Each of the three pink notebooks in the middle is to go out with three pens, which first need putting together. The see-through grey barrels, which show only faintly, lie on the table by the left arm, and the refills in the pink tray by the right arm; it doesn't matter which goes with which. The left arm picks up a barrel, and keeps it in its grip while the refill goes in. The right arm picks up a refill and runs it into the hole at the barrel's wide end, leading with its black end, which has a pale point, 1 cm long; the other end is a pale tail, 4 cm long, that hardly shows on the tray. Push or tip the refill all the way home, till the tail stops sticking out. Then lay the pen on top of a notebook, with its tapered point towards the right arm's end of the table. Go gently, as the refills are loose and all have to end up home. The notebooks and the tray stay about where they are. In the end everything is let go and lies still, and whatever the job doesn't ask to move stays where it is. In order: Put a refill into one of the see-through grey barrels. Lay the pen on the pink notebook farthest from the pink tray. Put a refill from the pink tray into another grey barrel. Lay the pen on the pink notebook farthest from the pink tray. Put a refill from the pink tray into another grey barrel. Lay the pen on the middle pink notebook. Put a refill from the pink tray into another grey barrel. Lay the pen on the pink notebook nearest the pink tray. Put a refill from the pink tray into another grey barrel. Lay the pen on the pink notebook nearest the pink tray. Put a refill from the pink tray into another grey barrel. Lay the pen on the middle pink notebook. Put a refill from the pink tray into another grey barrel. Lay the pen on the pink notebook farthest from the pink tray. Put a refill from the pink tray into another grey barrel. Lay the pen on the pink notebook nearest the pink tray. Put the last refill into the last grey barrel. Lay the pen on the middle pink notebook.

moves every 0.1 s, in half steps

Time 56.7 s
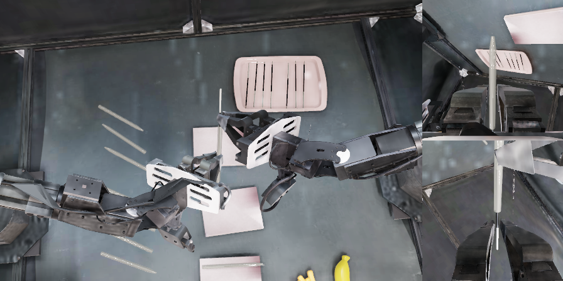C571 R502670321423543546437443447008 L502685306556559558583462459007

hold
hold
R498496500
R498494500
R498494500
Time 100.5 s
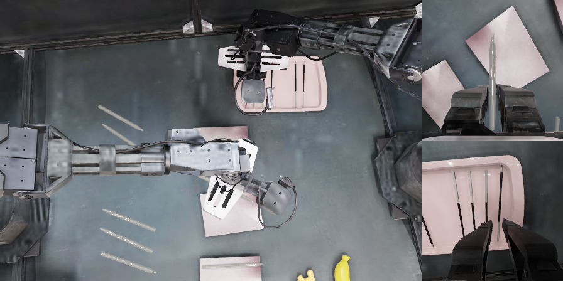C571 R522728368501600500400501508010 L506716297500600502541498591007

R496494504 L507530489498456498494
R498496504 L501530488498456500494
R498496502 L499528488498456500494
L499520488498458500494
L497518488498458500494
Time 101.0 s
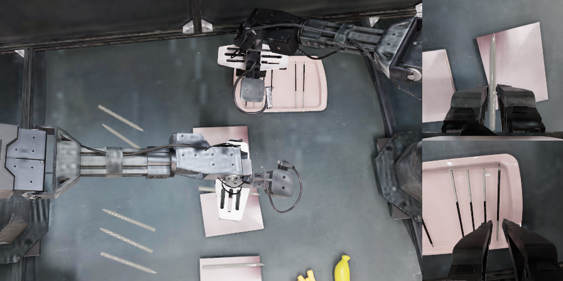C571 R521727369500600500400500509010 L507722297500600502506498600007

L497520488498462500494
L497522488498464500494
L497524488498478500494
L495520489498490500494
L497518490
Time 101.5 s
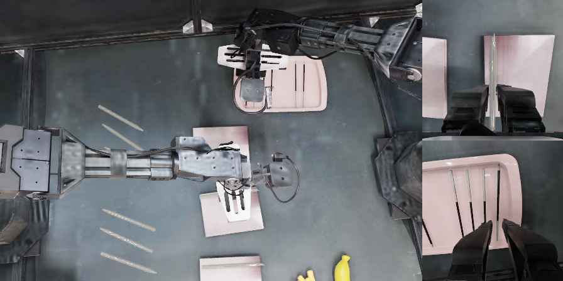C571 R521727369500600499400500509010 L507726296500600502486499599007

L497514490498496500494
L495514491
L495514491
L495510491
L495506491
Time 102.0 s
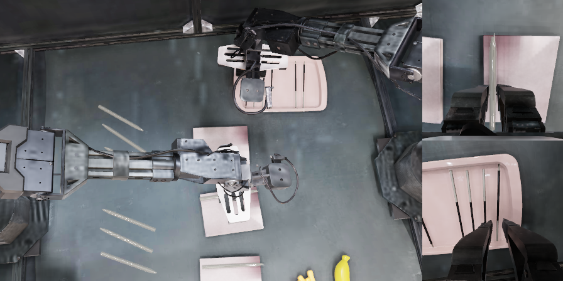C571 R521727368500600499400500509010 L507729296500600501485499599007

L495502491
L497500492
L497500492
L497498492
L497498492500500502514
L499498494500502500514
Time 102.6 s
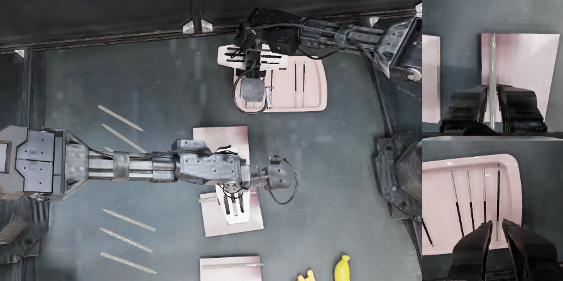C571 R521727368500600499400500509010 L506730295500600501485499599014

L500496496500502500510
hold
hold
hold
L502496502
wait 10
R498504502 L502490500
R498508504 L502482500
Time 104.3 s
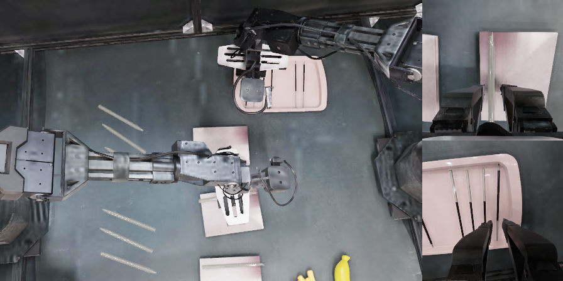C571 R521727369499600500400500509010 L506729295499600501485499599019

R498520504500502500500 L500466502
R497528506 L500450502500502498500
R500540502 L482452516500514498500
R502544500 L465460526500526498500
R504536498 L443480542500528500508
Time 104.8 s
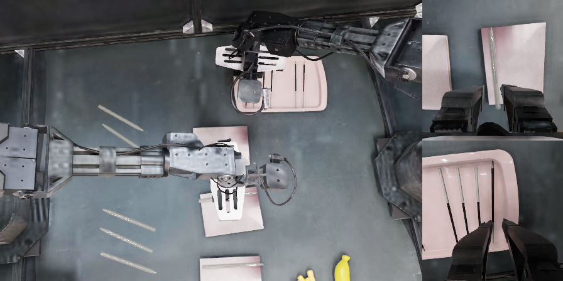C571 R519730370497600501400497509010 L503721297501600501497499600021

R508530497 L430496553500526502508
R511526495 L426504554500526502500
R511524495 L424504554500524502500
R511522495 L424508552500522502500
R511522495 L422508552500522502500
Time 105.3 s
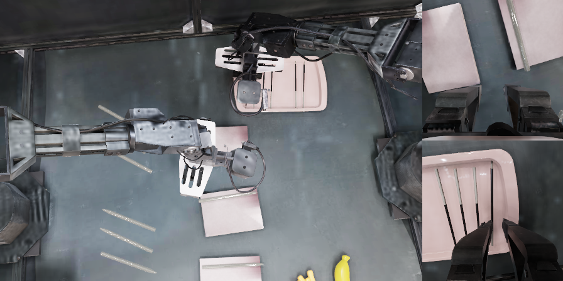C571 R519732370497600501400497509010 L489719308501600501519498598027

R511522495 L442510536500516502500
R511522495 L442510536500516504500
R508516497 L433510539500520504500
R506508497 L422512548500522504500
R506508497 L439512538500512504500
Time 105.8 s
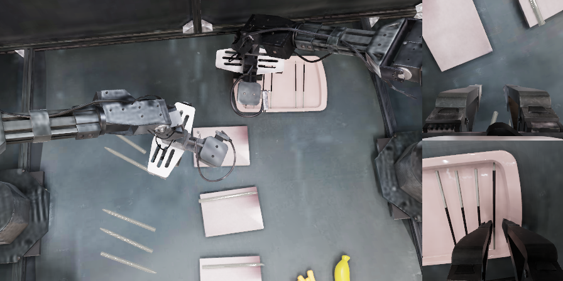C571 R520733370498600500400498510010 L477719318502600502535497594027

R504508496 L440512536500512504500
R504506498 L432514537498518504500
R504506498 L422514546498520504500
R504506498 L440514536498510504500
R504506498500502498490 L438518531497506506500
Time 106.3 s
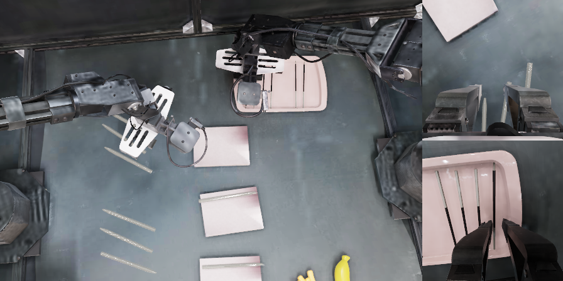C571 R520733370499600500401499510006 L465719327502600503547497588027

R502504498500502498490 L432520533497506506500
R500506498 L421520542497504506500
R498506500 L438520533
R498506498 L438522529
R498506500 L434524531
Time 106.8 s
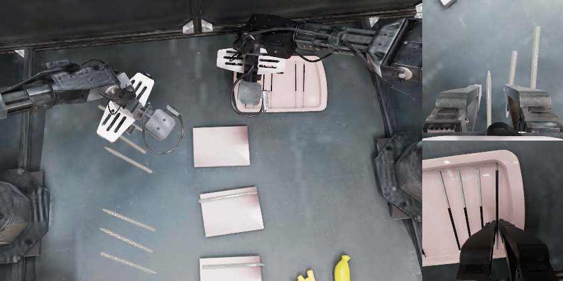C571 R521733370499600500401499511000 L453720335502600503551496586027

R498506500 L425524538
R498506500 L438524529496496504500
R500506500 L447524522496498504500
R500506500 L452524515496498504500
R498506498 L456524513495498506500
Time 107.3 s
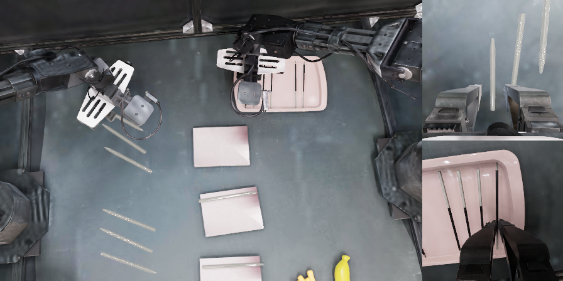C571 R521733370499600500401499511000 L443721343502600504550496586027

R498506498 L459522509495498506500
R500506500 L465522504495498506500
R500506500 L470522503494498503500
R498506498 L476520497494498503500
R498506498 L478520496494496503500
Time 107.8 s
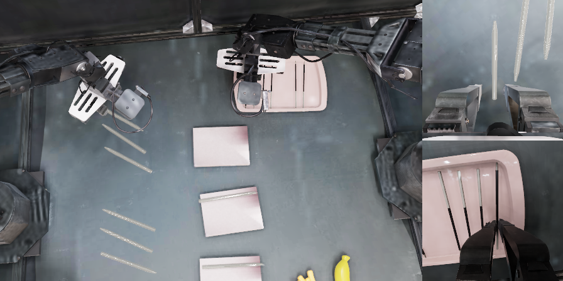C571 R521733370499600500401499512000 L438722347502600504550496586027

R500506500 L478520496493498505500
R500506500 L476520497495498506500
R498506498 L474520499495498506500
R498506498 L478520496494498503500
R500506500 L483518492494498503500
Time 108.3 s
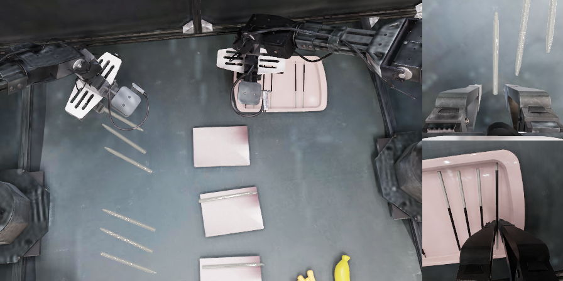C571 R521733370499600500401499512000 L436722348502600504550495586027

R500506500 L485518488494498503500
R498506498 L487518487493498505500
R498506498 L487518487493498505500
R500506500 L487518487493498505500
R500506500 L491516491496498504500
R498506498 L493514493
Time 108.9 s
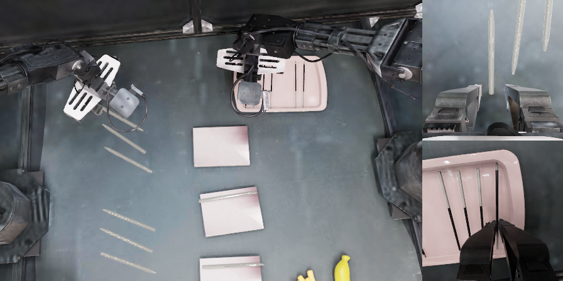C571 R521733370499600500401499512000 L435724347501600503550498586027

R498506498 L496510498
R500506500 L498506498
R500506500
R498506498
R498506498
R500506500
R500502500 L506500499
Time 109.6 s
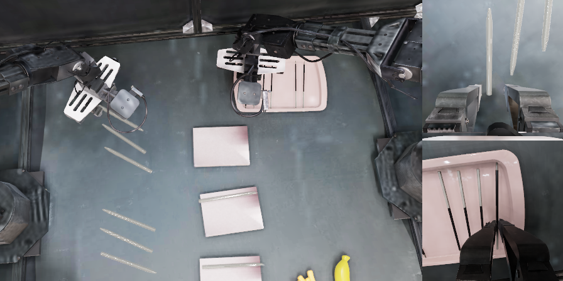C571 R521733370499600500401499512000 L434725347500600502549499587027

R498500498 L511500495
R498492498 L519498492
R500484500 L529496489
R498478500 L536500488
R498470500 L539504492
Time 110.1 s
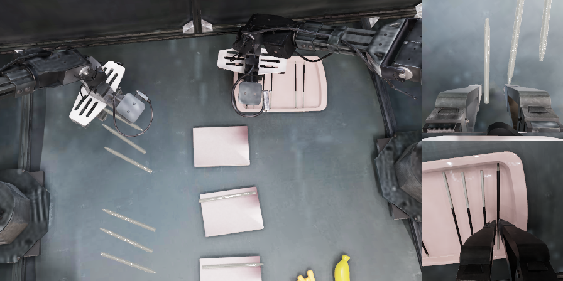C571 R522733369501600499401501512000 L437726344499600500548500587027

R494466503 L535512496
R487462505503498506500 L528518499
R485460506503498506500 L524516501
R483460508505498509514 L518516502
R483462508505498509510 L512514501
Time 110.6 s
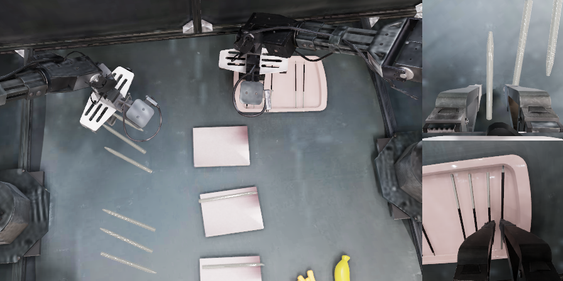C571 R523732368503600498401503512007 L441730344500600501549499587027

R483464508505498509506 L508514501
R483466508505498509500 L504514500
R483466508505498509500 L504510498
R483466508505498509500 L502510496
R483468508503498506500 L502508498
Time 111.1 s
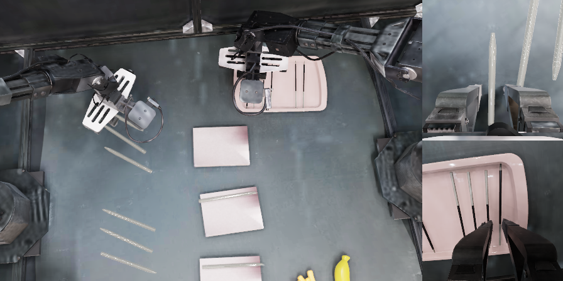C571 R522730369501600499401501512010 L442733344500600501549499587027

R485476506503498506500 L502506498
R492484503 L502502496
R496492500
hold
hold
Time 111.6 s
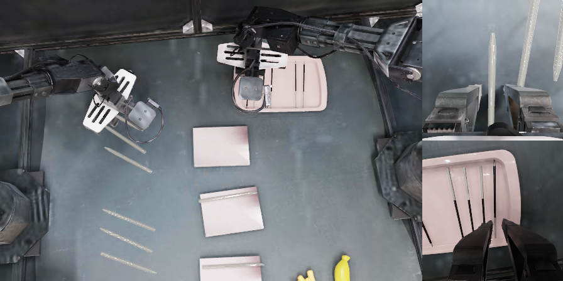C571 R521727370499600500401499511010 L442734344500600501549499587027

hold
L502500498500502500473
L502500498500502500473
L502500500500502500486
L502500498500502500494
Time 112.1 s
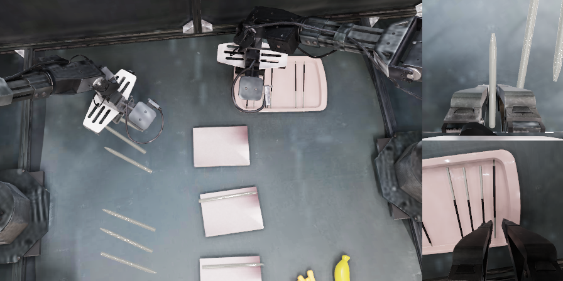C571 R521727370499600500401499511010 L442734344500600502549499587007

L502500500500500500494
L502500498500500500494
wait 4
R500504498
R500508496
R503518494
R503524492
R505526491
R505528491
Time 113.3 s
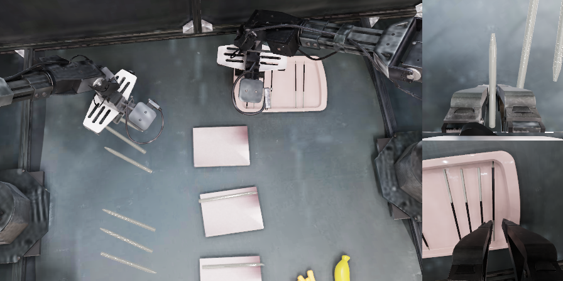C571 R520729369497600501401497511010 L442734344500600502549499587007

R505530492
R507532495
R507532495
R507530493497500494500
R507528493497500494500
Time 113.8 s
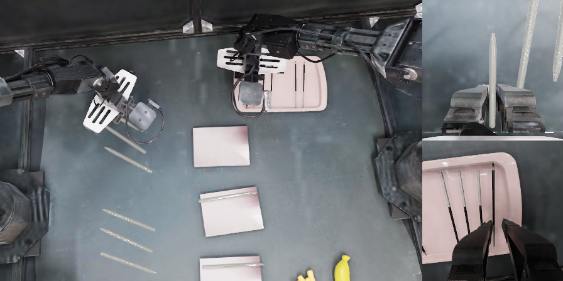C571 R520732369497600501401497510010 L442734344500600502549499587007

R507524495
R507518495
R504516496
R504516496
R504516496
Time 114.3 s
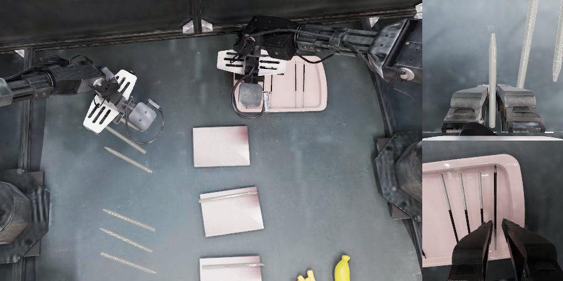C571 R521733369499600500401499510010 L442734344500600502549499587007

R504510496
R502506496500500500490
R500504498500500500490
R500504498
R500504496
R500504498
hold
R500504498
R500504498
R500504498
R500504498
R500504498
R500504498
R500504498
R500504498
R500504498
R502504498
R502504498
R502504498
R500500500 L502496502
R500496500500500500498 L504492504502500498494
R496484502502500504498 L507480507505500494494
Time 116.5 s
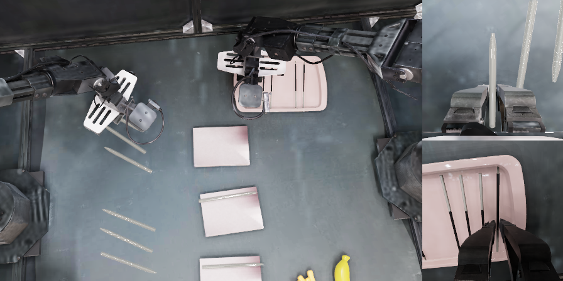C571 R521734369499600500401499510002 L442734343500600501549499587007

R492472503503500506498 L511468513509500491494
R488456503507498511498 L514454516513502487494
R485442506508498515498 L516448518516504486494
R486436500515494524498 L521448510520512482494
R485432494519488528498 L526450501526520481494
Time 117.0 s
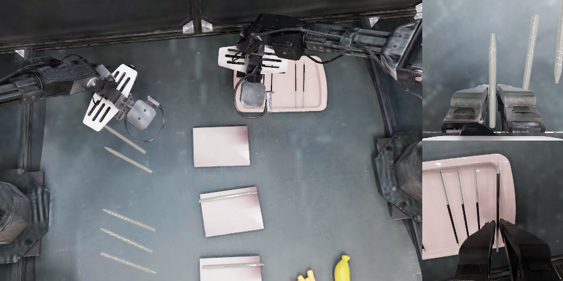C571 R519727368489599506401489508002 L447726345509599510552486584007

R482424482525484533498 L536452486530526481494
R483418476526482535498 L543452477530530481494
R483414472528482535498 L546454471532530483494
R483412470528482533498 L547452471532528483494
R488436481520488522498 L532464479523518489494
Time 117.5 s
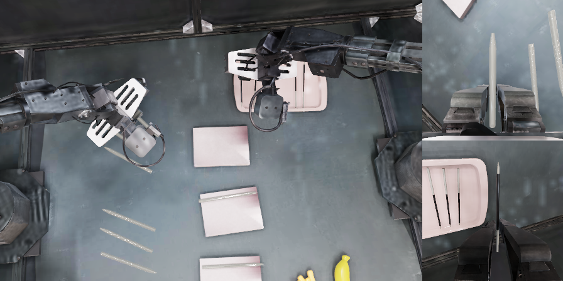C571 R515711362465591521406466491002 L457717338525593527566463566007

R488438479520490522498 L532462481523518489494
R488432479523490525498 L536460480527520489494
R488442481518490520498 L530466481523518491494
R486440478520490520498 L535464478525518491494
R489432477524490523498 L539460478529520489494
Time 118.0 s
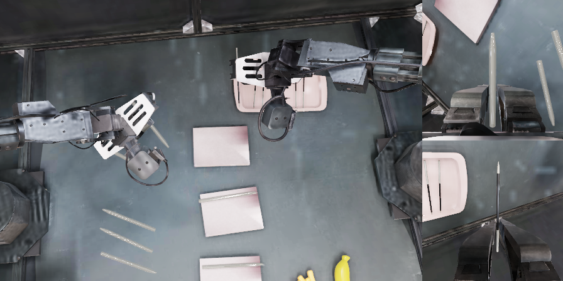C571 R512699357450581530414454479002 L465711332535586538571450550007

R490442481520492520498 L534464482525518491494
R487440476522490521498 L534464480527518493494
R487432476526490523498 L540458480531518491494
R488444481522490519498 L534464482525516493494
R486440478524490519498 L536460480527518493494
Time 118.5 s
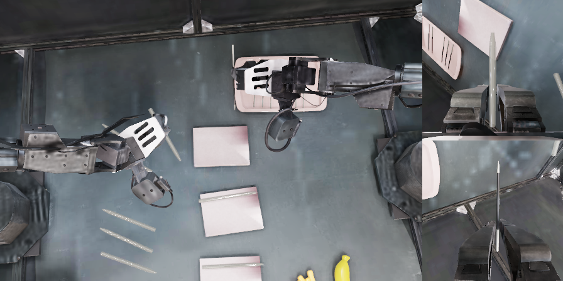C571 R509686352436567538423446465002 L474706325544576547574439530007

R488432479528492521498 L542454481533518494494
R490444479524492517498 L536460484527514493494
R487440474524490517498 L542458481529516493494
R487434476528492519498 L548454481533516494494
R488444481522494517498 L542458487527512495494
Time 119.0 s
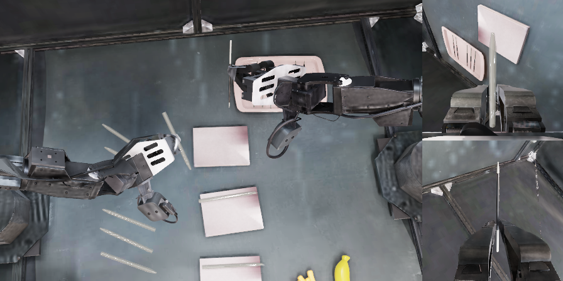C571 R507673346426550545433442453002 L481699319552565555575434507007

R489442477517494510499 L547456479524516501494
R489434477513498506499 L551450479525518507494
R488440483509498505499 L540458484519514506494
R484434478506500505499 L545456479519516508494
R485426476 L551450475523520515494
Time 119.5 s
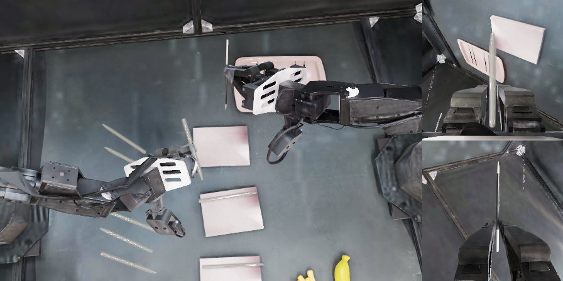C571 R505663341424545547435445448002 L490693313555561558580441487007

R485434472 L555448474524522517494
R487450476 L549452475521520514494
R490464485 L540456484517514512494
R492474495 L525466495509508505494
R493486491 L520470498509508505494
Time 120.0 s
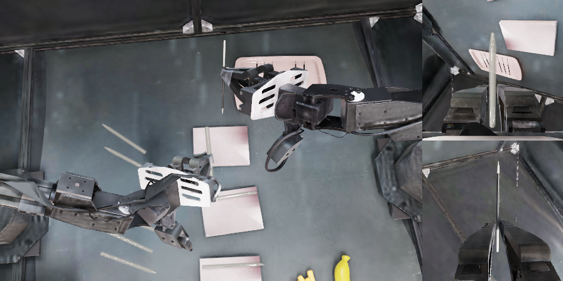C571 R503657336424545547435444448002 L498688307555561557583454469007

R493494489 L522470498513510506494
R491496489 L522468498513512506494
R493498493 L518472500510508503494
R494502495 L514474504508506501494
R495506493 L511476505506504499494
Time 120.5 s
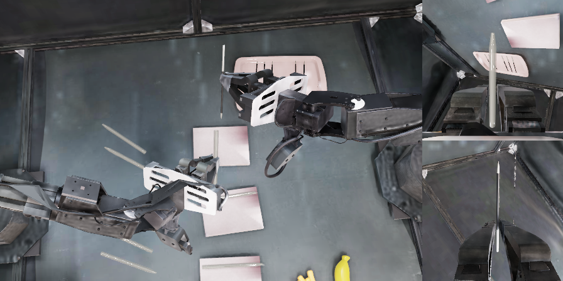C571 R503656333423544547436443448002 L501686305555561557584462461007

R495512491 L509476505506504499494
R494510495 L509476507
R496508498 L507478509
R496508500 L507480511
R496506500 L507480509
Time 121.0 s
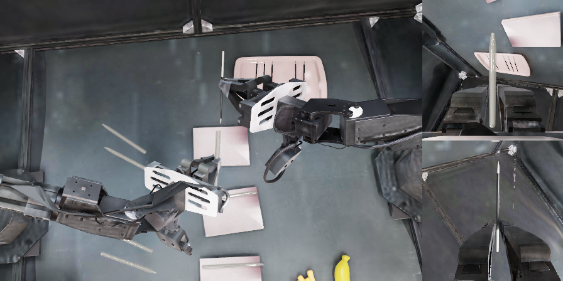C571 R503658331423544547436443448002 L501686304555561557583463459007

R496504502 L505478511
R498504504 L503482508
R498504504 L501488508
R498502504 L501490506
L499490506
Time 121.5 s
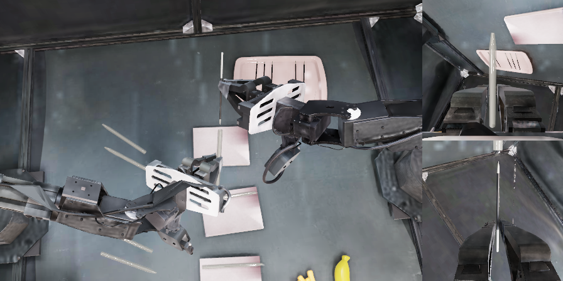C571 R502658331423544547436444447002 L502684305556559558583463458007

L499492506
L500496504
hold
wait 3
R500496502
R500496504
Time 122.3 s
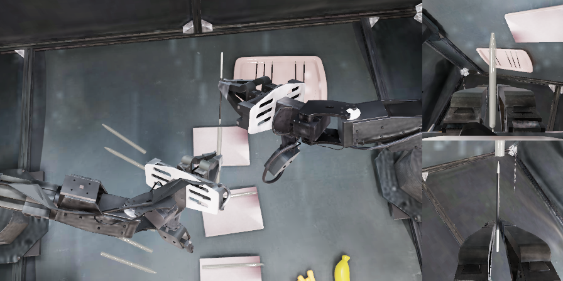C571 R502659331423544547436444447002 L502683305556559558583462458007

R499494506
R499490506
R500492500
R499496494
R499500490
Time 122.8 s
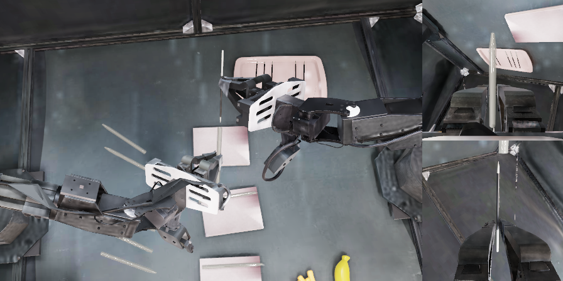C571 R503659333424544548435444448002 L502683305556559558583462458007

R498504486
R498508484
R500510484
R501508490
R501506492
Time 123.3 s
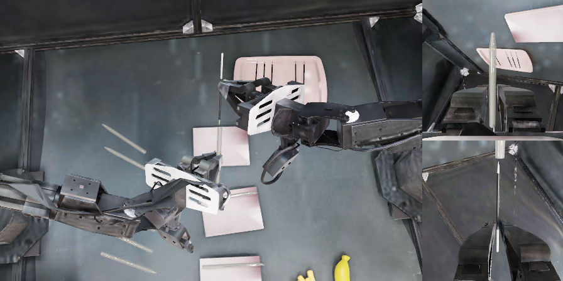C571 R502659331423543548436444448002 L502683305556559558583462458007

R501506492
R501506492
R501506492
R499502494
hold
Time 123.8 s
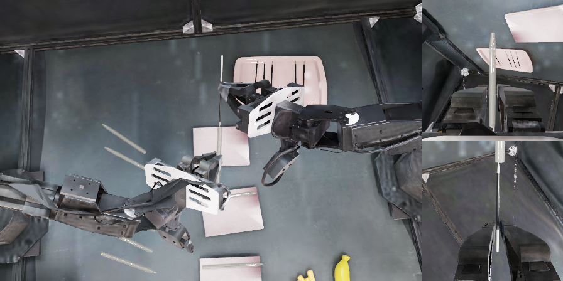C571 R502660330423543547436444448002 L502683305556559558583462458007

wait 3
R500500498
R500500498
R501502494
R501504494
R501506492
R501506494
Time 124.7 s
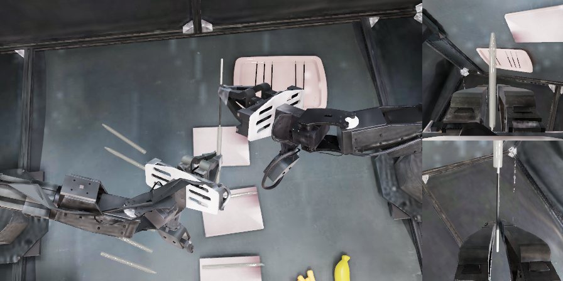C571 R502660329423543547436444448002 L502683305556559558583462458007

R501506494
R500508496
R500506496
R500506498
R500504498
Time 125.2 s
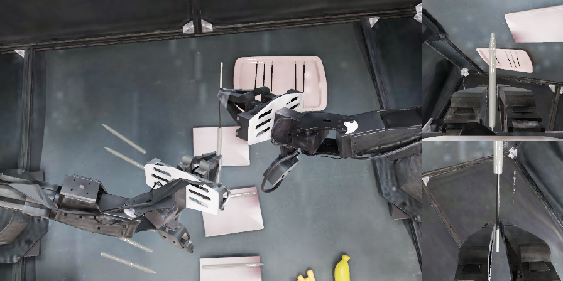C571 R502661328423543547436444447002 L502683305556559558583462458007

hold
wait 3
R500502496
R501504492
R502514486
R500520480
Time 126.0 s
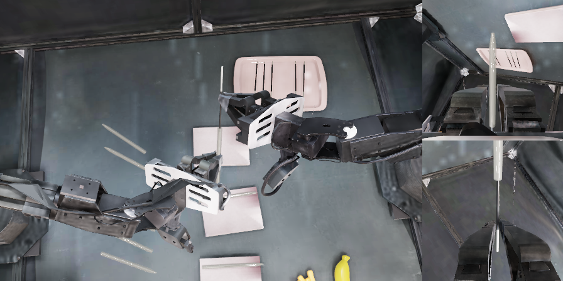C571 R502663326423543547436444448002 L502683305556559558583462458007

R498526478
R499528476
R499526476
R498526478
R500518482
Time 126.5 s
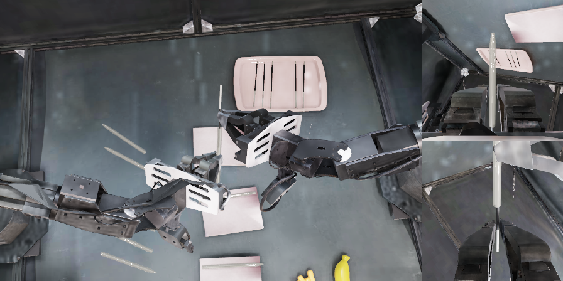C571 R502668321423543547436444448002 L502683305556559558583462458007

R499512490
R500506496500500500514
R500502500500500500508
hold
hold
